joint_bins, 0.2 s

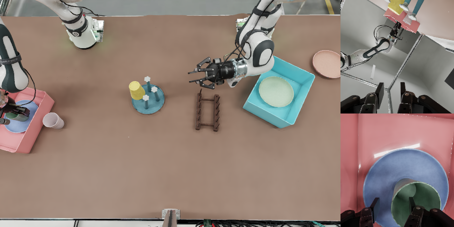R joints -2 20 -20 -126 0 146 -10, 514 -753 74, -4 -12 -99, -16 -98 12, 51. L joints -10 6 -17 -145 -128 106 -50, 436 98 292, 25 -97 6, 85 18 -49, 28. Camera 866 22 1032, -34 -2 -94, -1 100 -2

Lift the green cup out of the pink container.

127 128 128 129 129 127 127 29 128 128 128 128 128 128 128 83
